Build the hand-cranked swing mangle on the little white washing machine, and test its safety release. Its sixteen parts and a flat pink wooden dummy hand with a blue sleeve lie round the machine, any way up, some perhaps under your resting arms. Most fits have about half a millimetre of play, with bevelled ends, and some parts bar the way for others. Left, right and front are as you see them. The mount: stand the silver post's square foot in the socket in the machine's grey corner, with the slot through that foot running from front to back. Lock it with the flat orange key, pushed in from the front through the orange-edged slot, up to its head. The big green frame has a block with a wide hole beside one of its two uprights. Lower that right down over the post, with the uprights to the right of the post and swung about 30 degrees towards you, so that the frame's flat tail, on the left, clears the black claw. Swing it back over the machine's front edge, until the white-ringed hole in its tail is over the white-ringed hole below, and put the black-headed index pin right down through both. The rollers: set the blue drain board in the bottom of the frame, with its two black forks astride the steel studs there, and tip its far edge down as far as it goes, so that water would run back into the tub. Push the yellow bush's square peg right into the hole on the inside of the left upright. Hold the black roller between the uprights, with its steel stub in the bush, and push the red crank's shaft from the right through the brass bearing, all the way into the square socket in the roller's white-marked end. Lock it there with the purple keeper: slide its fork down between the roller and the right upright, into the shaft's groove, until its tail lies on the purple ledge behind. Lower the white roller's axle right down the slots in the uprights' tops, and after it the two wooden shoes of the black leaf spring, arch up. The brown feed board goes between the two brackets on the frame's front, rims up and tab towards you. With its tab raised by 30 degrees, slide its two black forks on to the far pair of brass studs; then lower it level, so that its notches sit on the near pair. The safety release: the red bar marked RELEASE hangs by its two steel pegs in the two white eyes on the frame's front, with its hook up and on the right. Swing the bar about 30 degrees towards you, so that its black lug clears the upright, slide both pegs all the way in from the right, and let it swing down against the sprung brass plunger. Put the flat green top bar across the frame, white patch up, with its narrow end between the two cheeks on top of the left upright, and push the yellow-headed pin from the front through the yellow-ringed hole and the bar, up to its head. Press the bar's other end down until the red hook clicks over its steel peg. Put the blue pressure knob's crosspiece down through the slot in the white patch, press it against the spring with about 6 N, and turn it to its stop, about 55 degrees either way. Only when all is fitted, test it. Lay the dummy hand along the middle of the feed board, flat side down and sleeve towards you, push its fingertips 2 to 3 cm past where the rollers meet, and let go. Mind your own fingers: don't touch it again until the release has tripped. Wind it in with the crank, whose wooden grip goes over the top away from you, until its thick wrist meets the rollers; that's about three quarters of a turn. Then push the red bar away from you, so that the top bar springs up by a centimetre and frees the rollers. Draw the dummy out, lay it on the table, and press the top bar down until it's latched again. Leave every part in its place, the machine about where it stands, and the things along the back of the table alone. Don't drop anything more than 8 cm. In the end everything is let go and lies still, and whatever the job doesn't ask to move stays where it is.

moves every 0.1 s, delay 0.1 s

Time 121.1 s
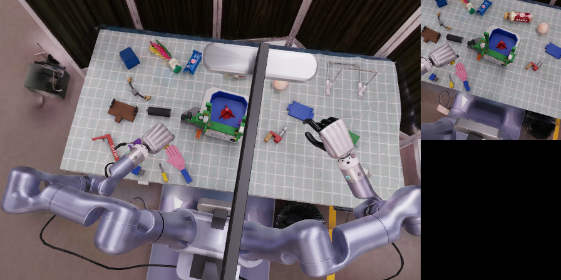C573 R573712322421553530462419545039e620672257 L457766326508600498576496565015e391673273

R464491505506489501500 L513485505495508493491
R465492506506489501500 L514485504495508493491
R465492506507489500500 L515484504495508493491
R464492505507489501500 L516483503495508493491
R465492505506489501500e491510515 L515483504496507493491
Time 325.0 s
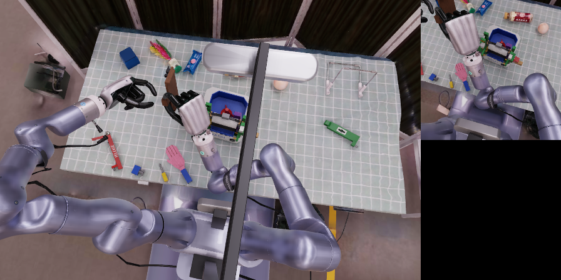C573 R470688334404504527504403525021e550702293 L460689335599508487509535593032e417617256

L493500500
L493500500
L494500501
L497500500
hold
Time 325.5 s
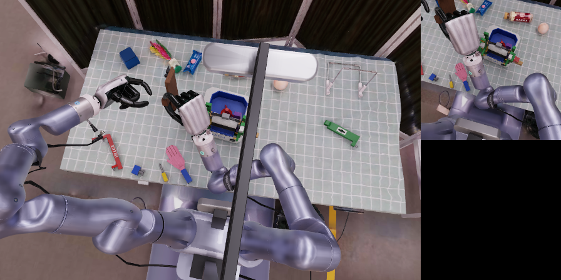C573 R470688334404504527504403525021e550702293 L457688336599508487509535593032e416617257

hold
hold
L487502501505499506500
L474504502510498511500
R491497499498497494490 L467505504512497512500
R482495498495494487490 L468506503512497512500
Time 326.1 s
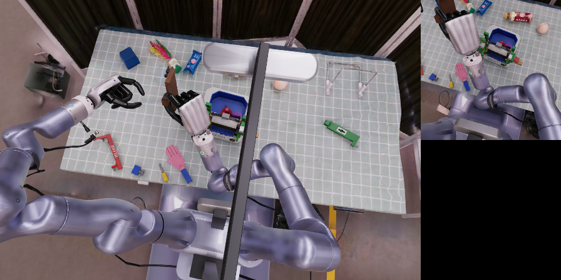C573 R469688334404505527502403526021e551700294 L450690336597520489505526596032e417616256

R482498496494492484490 L468508503512497512500
R487502495494492484490 L468509503512497512500
R493507495494493484490e516464510 L469510503511497511500
R496510494494493484490e516463508 L470511503511497511500
R500513493495493483490 L469513503512497511500
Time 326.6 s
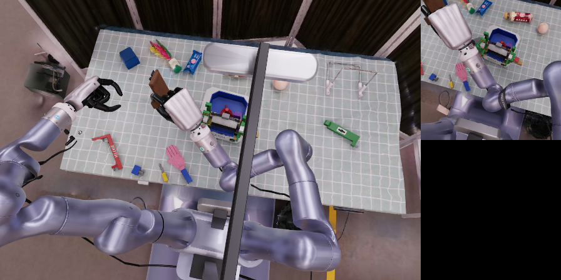C573 R462690332407534513472410534021e559685299 L433695337589546499499504600032e417617256

R503515492495492483490 L469514502512497510500
R507519491494493484490 L469515502512497510500
R511521491494493484490 L469516503512497511500
R507513495496496490490 L481509502507497506500
R511514496497497490490 L482510501507497505500
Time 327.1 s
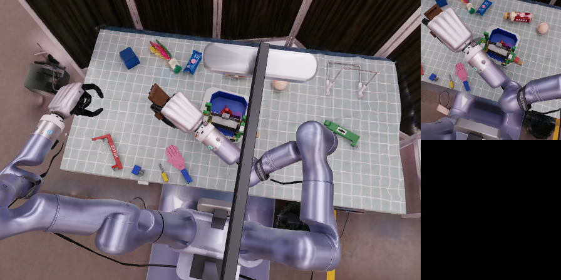C573 R465699328420560497444426537021e568668300 L417703338577563514496482598032e407624258

R515522490495494487490 L476515502510499510500
R512517494497496490490 L481513501506498506500
R514516495497497490490 L483511502507498506500
R518523490495495488490 L478515503510499509500
R517520493497496490490 L480514501507498506500
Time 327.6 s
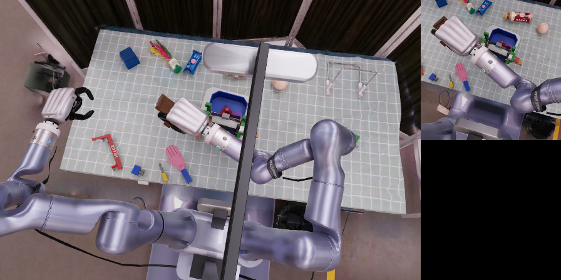C573 R471707323432572486429440537021e574659298 L408709339566571525499468595032e400632258

R519520494497496490490 L482513501507498506500
R522523491496495489490 L480515502508499508500
R524524492497496489490 L480517501508498507500
R524523492497496490490 L481516501508499508500
R525524491496496490490 L480518502508499508500
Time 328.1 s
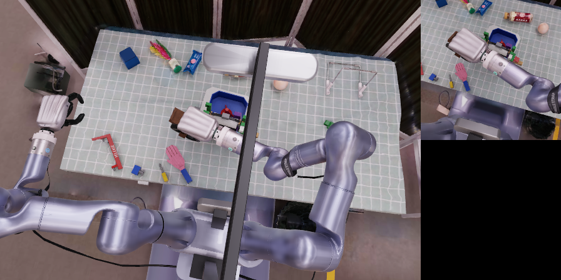C573 R481718319447582476417456534021e580652294 L397717339555576536502456590032e392646257

R526525492496496489490 L480519502508499508500e488537491
R516515496498498493490 L490511501505499504500e493523492
R517515497499498494490 L498503500
R522520493497497493490
R526523493497497491490
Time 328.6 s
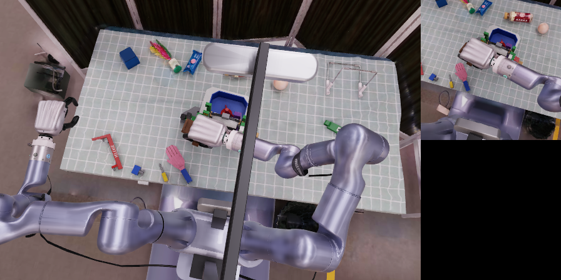C573 R491728315461587469409470530021e584649291 L391723339547577543505449586032e388657255

R517514496499498494490
R514511498499499496490
R514512497498499496490
R514513498499499496490
R511509498499499497490
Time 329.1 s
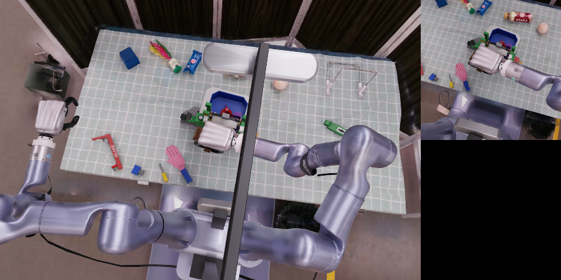C573 R500736312471589465406480527021e586648289 L391723339547577543505448586032e388657255

R509508498
R507506499500499498490
R506505499
R505505499499499498490
R506505499
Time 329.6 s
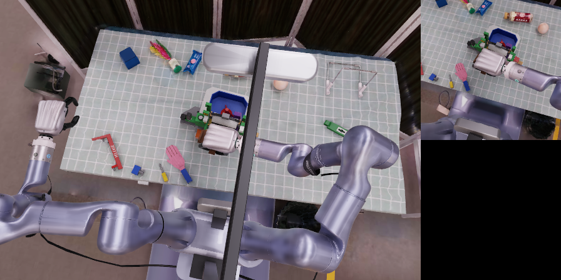C573 R503739311474589463405483526021e587649289 L391723339547577543505448586032e388657255

R506505499
R504503499
R502501500
hold
hold
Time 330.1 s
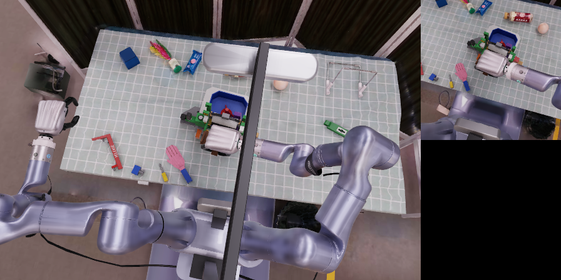C573 R505740311476589463405485525021e588649289 L391723339547577543505448586032e388657255

hold
R501502502500499501490
R503504503500498503490
R504506504501497503490
R504506504501497504490
R503504503501497504490
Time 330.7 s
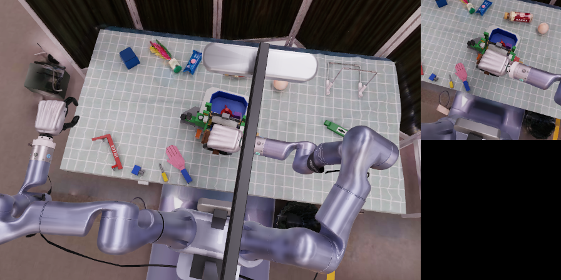C573 R506742312473589462404481523021e589652290 L391723339547577543505448586032e388657255

R503505504
R501504505
R501504504
R502504503
R503504504
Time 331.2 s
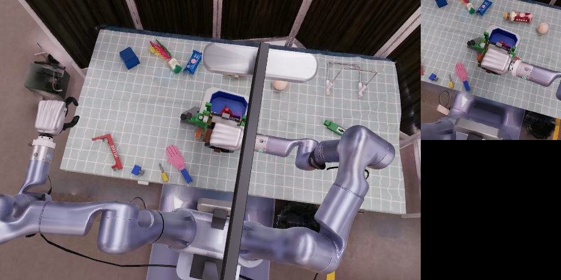C573 R508744314472588462405478521021e589655291 L391723339547577543505448586032e388657255

R502502503
R501501501
R502501500499500499490
R500503502499502497490
R498504504499503495490
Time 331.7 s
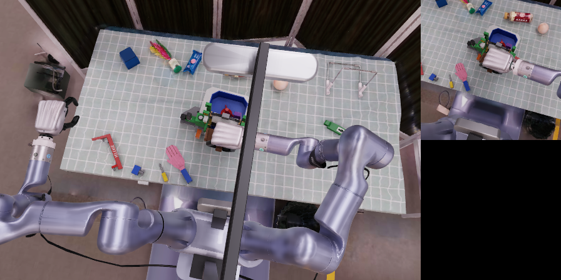C573 R509745315472588462405479521021e589655291 L391723339547577543505448586032e388657255

R498503503499503496490
R498502504499503497490
R498503505498504497490
R498503504499503497490
R497502504500503497490
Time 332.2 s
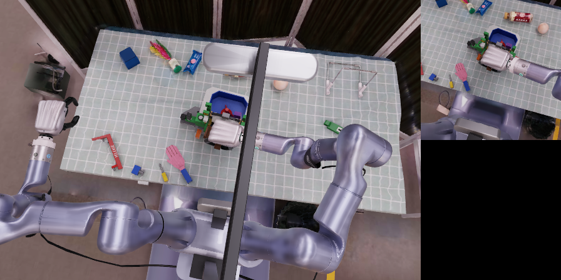C573 R508746318475589462405485527021e587654291 L391723339547577543505448586032e388657255

R497502504499503498490
R497501503499501500490
R498501501500498501490
R501501500501497501490
R503502500501496502490
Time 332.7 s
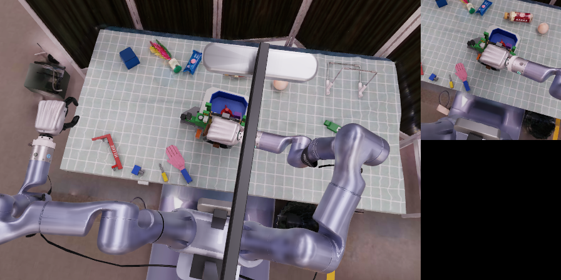C573 R507747319476589462405487528021e586654292 L391723339547577543505448586032e388657255

R502502500
R501502500
hold
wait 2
R500501501
R500502502501500499490
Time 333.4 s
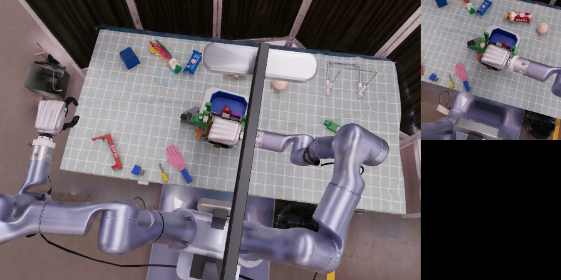C573 R508747319476589462404485526021e586655292 L391723339547577543505448586032e388657255

R501503503
R501503502
R500503503
R500503503
R501502503
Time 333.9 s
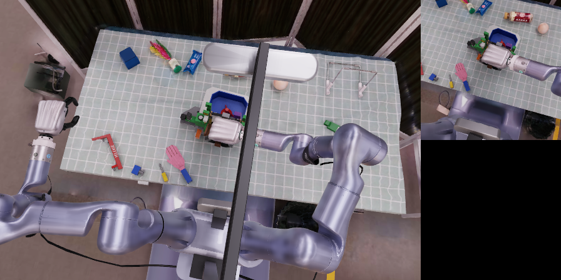C573 R508749321477590463404486526021e586656293 L391723339547577543505448586032e388657255

R501502503
R501501502
hold
hold
hold
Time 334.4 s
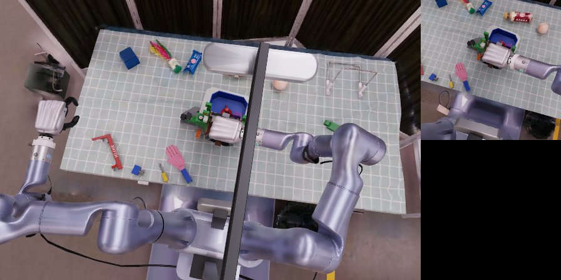C573 R508749322477590463404486526021e586657293 L391723339547577543505448586032e388657255

R499504499507500498490
R499508497514500496490
R498509495514502497490
R497509495513502497490
R497508495511502498490
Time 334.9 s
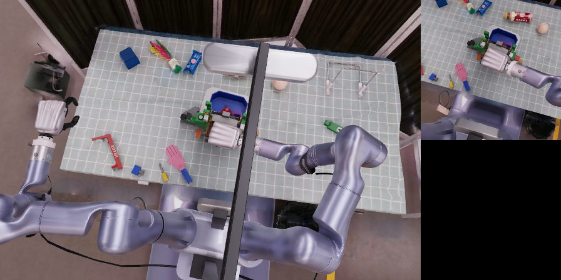C573 R509753321483597483403487522021e589661292 L391723339547577543505448586032e388657255

R497507496510502498490
R498506497508502498490
R498506498508501499490
R498506499509501498490
R498506498509501498490
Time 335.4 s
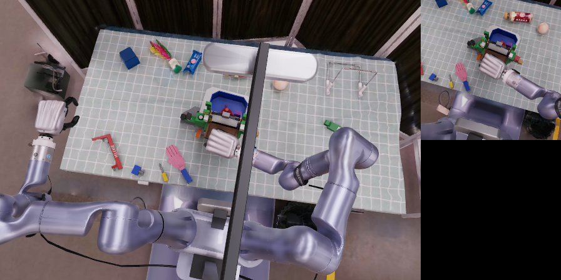C573 R508757320489599504403489520021e588670294 L391723339547577543505448586032e388657255

R498504498505501500490
R499501499
hold
hold
hold
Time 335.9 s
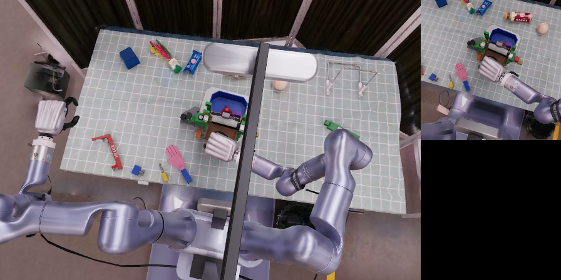C573 R508757320489599509403488521021e588674294 L391723339547577543505448586032e388657255

R500500500500500500520
R500500500500500500520
R500500500500500500515
hold
hold
hold
